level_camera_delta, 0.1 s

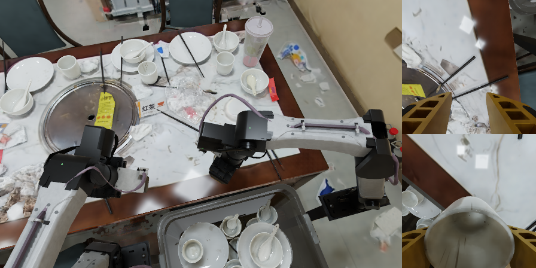R 74 687 245, -11 99 8, 52 -1 85, 73. L -229 663 189, 1 98 21, -8 21 -97, 38. Camera 811, 0 90 45, 100 0 0

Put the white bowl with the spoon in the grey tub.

R499510417498461501458 L473489518502485500501
